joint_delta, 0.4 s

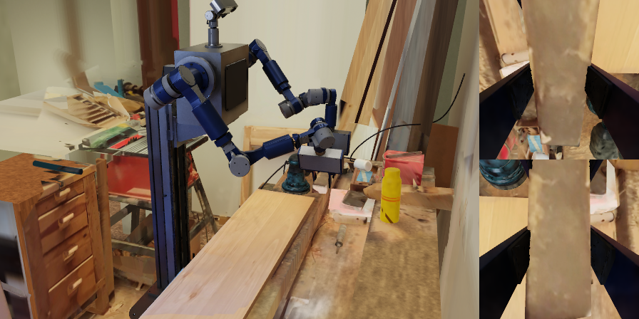R joints -56 94 67 -76 37 95 -60, 494 -10 193, 0 50 -87, 100 1 0, 47. L joints -133 -109 147 -68 -28 107 25, 493 64 202, -1 1 -100, -100 -2 1, 49. Torso joints 692. Base. Camera 786 -1658 884, -33 88 -34, 94 35 0

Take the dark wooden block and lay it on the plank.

R500500500500499500500456 L500500500500500500502522 B500500500
